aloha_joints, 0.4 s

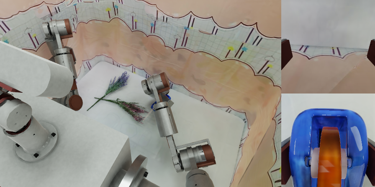R joints 141 -104 -126 -63 -7 95 58, 572 -75 43, 49 -18 -85, -37 -93 -1, 54. L joints 41 106 61 99 -134 133 132, 391 428 156, -3 0 -100, -100 -1 3, 84. Camera -35 -224 920, 54 27 -80, 45 -89 0
[0.719, 1.854, 1.068, 1.727, -2.344, 2.314, 2.312, 1.00, 2.460, -1.824, -2.207, -1.097, -0.120, 1.653, 1.006, 0.64]

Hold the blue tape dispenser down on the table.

[0.719, 1.854, 1.068, 1.727, -2.344, 2.314, 2.312, 1.00, 2.347, -1.761, -2.161, -1.237, -0.173, 1.662, 0.958, 0.15]
